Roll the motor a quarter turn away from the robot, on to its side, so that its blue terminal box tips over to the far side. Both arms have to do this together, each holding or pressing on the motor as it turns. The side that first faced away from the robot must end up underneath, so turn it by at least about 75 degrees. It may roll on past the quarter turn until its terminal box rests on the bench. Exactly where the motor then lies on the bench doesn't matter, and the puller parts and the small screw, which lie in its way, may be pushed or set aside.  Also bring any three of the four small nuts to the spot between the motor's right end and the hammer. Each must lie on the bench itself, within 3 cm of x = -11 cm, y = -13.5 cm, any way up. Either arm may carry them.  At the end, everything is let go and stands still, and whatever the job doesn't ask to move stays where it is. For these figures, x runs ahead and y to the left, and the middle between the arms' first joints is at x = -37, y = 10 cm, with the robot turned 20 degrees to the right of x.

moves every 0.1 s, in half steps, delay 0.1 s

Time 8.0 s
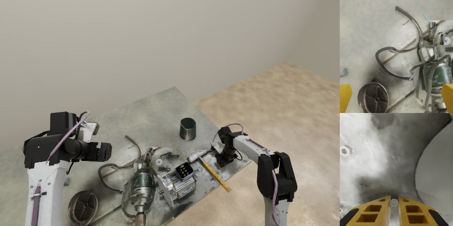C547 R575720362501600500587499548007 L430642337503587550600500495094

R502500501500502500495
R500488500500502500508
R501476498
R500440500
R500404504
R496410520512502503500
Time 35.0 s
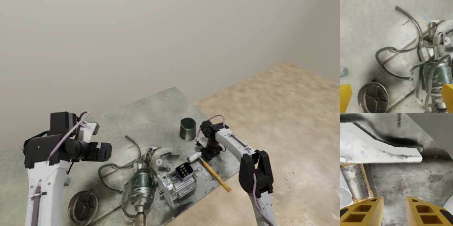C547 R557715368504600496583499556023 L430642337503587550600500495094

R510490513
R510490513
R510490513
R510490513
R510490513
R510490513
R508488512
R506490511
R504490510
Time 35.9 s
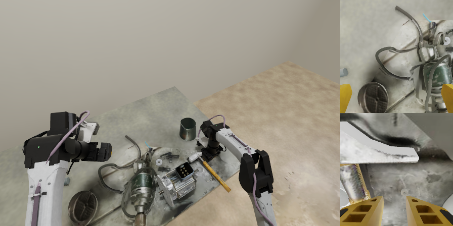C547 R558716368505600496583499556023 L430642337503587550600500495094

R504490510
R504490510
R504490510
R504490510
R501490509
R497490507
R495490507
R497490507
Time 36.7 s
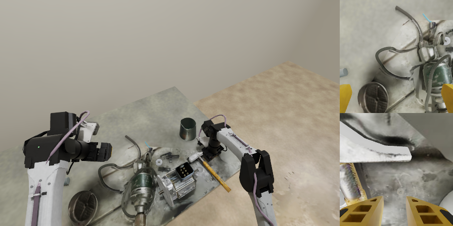C547 R559716369504600496583499555023 L430642337503587550600500495094

R496492505
R496492505
R497492503
R496492505
R497492503
R500496506
R503502508
R507506509501502503500
R511510509499504502500
R507508505
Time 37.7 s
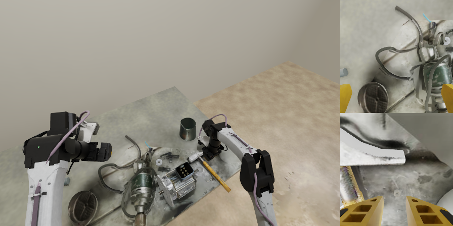C547 R560716370504600497584498555023 L430642337503587550600500495094

R502512501
R497510501497500501500
R497514497
R499518493494500500500
R499518491494500500500
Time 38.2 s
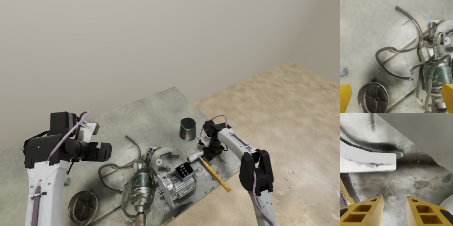C547 R561718371504600496584498554023 L430642337503587550600500495094

R499518491494500500500
R499512493
R500500500500500500500
hold
R500498500
R501496498
hold
R501496498500500500495
R501496498500500500495
R501496498500500500495
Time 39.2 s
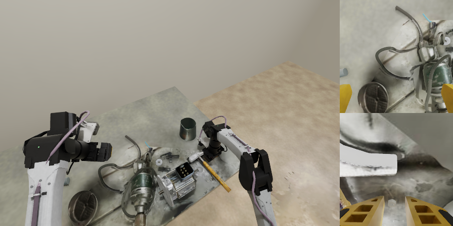C547 R561720371505600495584499554020 L430642337503587550600500495094

R499496497500500500495
R501496498500500500495
R501498498500500500495
R501496498500500500495
R501496498500500500495
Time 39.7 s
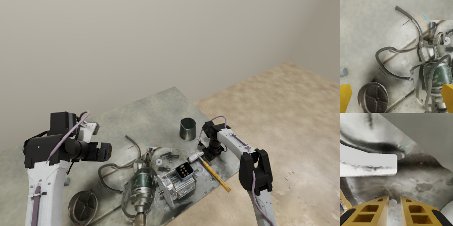C547 R561720371505600495584499554009 L430642337503587550600500495094

R501496498500500500495
R501496498500500500495
R500496500500500500495
R501498498500500500495
R498486499500500500508
R498474499
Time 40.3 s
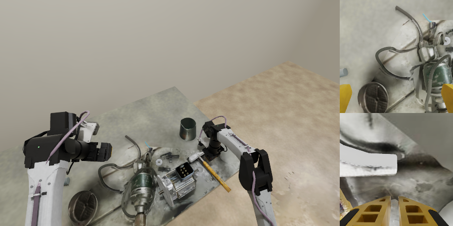C547 R561720371505600495584499554007 L430642337503587550600500495094

R497438503
R494406509
R493424512506500502500
R493462512506500502500
R496490498
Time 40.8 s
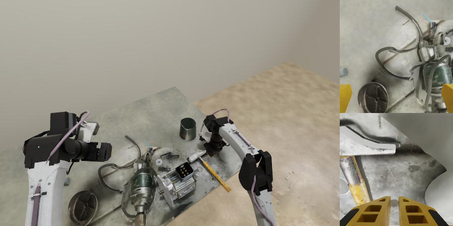C547 R561708372504600496584499554007 L430642337503587550600500495094

R496494498
R496494498
R496494498
R496496498
R496496498
R496496498
R496496498
R496496498
R496496500
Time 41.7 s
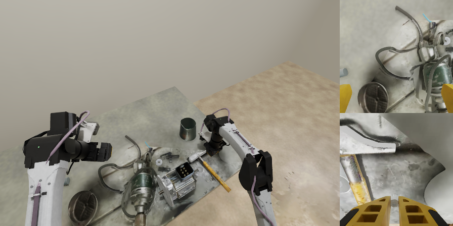C547 R561708371504600496584499554007 L430642337503587550600500495094

R496496500
R496498500
R496502498
R497504497
R497504497
R497504497
R497504497
R497504497
R497504497
R497504497
R497504497
R497504497
R497504497
R489504474505502504500
R483504452510502506500
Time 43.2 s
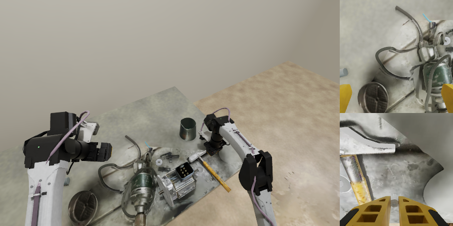C547 R561709372504600497584498554007 L430642337503587550600500495094

R477492419513504510500
R467466416521506513500
R460458419522506515500
R458468416519508516500
R463482411517508518500
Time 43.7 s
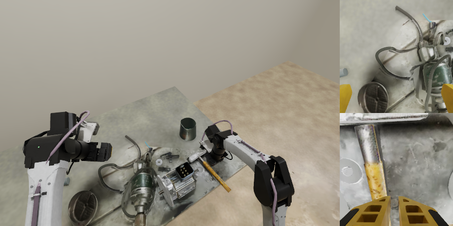C547 R559710359500600507585496553007 L430642337503587550600500495094

R464488414515508517500
R462500428517508518500
R466512445518508518500
R472520452515508517500
R478518459507508514500
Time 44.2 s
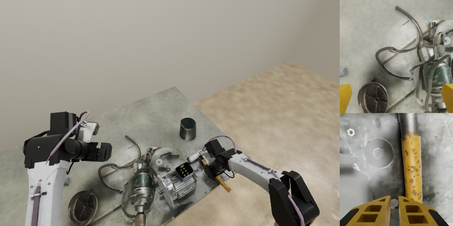C547 R553712347492597522587496549007 L430642337503587550600500495094

R481512473504506510500
R482508486503504508500
R484506491503502508500
R486508492501500507500
R487514488
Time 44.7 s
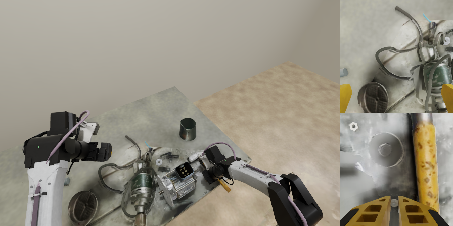C547 R552716345489596526588497547007 L430642337503587550600500495094

R487518488
R488524487
R490526483
R491522479495500502500
R492516482
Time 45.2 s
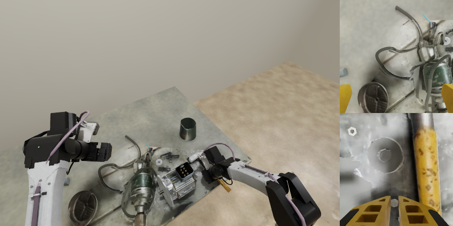C547 R551718346488595528588497547007 L430642337503587550600500495094

R490512481
R490510483
R492510484
R492510484
R490510483
R492510484
R492510484
R490510483
R490510483
R490510483
R490510483
R492510484
R492510484
R490510483
R492510484
R490510483
R490510483
R492510484
R492510484
R490510483
R490510483
R490510483
R492510484
R490510483497500503514 L514510493501500498495
R493508486497500503511 L530520484500500494495
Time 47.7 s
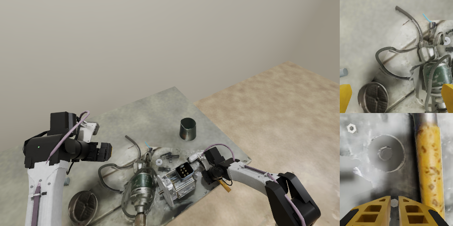C547 R551718345488595527588497547010 L430642337503587550600500495093

R490490492502500505505 L550534473502500490487
R488472497505500509500 L562536465503500488490
R487470499507500509500 L547526469502498490495
R491454494514498512500 L547528469503494488490
R496444490519496516500 L553538470503494488490
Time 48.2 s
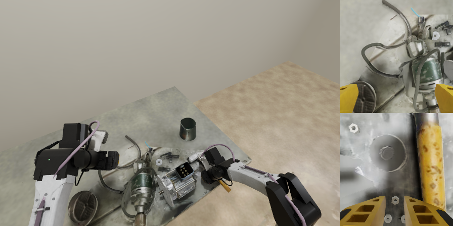C547 R551718345487595528588498547018 L439649332509586550599494492078

R496450488517496516500 L544532472500494489495
R498442480520492519506 L542532470500492489490
R502436468524488525506 L548538472500492489490
R502444468521488522500 L539534473499494491495
R502438468523486524510 L539534473500492489490
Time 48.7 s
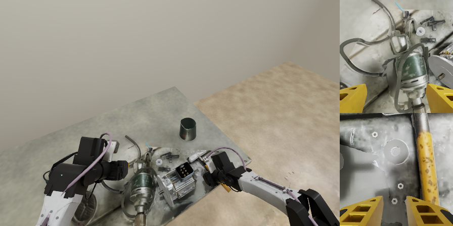C547 R551707341475587542587501550024 L452656326517585550598486490062

R501442460524482525510 L546538471502492490490
R502454464518484520505 L538532475499492491494
R494448461523482522512 L538534475499490491489
R490446455526482526512 L545538475502490490490
R492456456520484521505 L534536475499492491495
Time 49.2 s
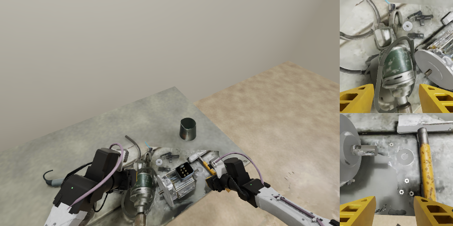C547 R551699335461577551583504556042 L461662321523583551597480488044

R481450456524488521513 L534536475499488491490
R472452452528490522513 L543538474502488490490
R477462456523494518506 L533534477501490492495
R465462460523500518513 L531536478501488492490
R455466458527508519513 L539538477502488490490
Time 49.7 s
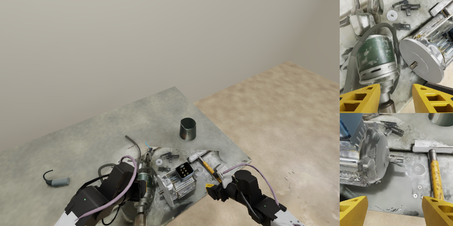C547 R547688327447560561577504564061 L472669315529581551596474487030

R467476465520510515506 L532534480501490492495
R471478475520520515512 L532536479501486492490
R464476481526526517512 L539538477502488490490
R474482485520524515505 L529534482501488492495
R483494500519528512509 L529540486501486492494
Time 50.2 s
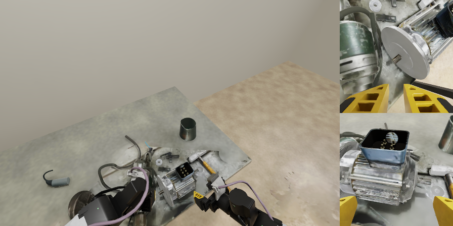C547 R533680319440537571577501564081 L483677309536578551593466487014

R479496509523528513509 L538546487504488491494
R483502504518522509500 L529544486502490496500
R492512514515520506500 L517550496501490498495
R494506521518516509500 L515544506502490494495
R489510521517512507500 L513548505502492496500
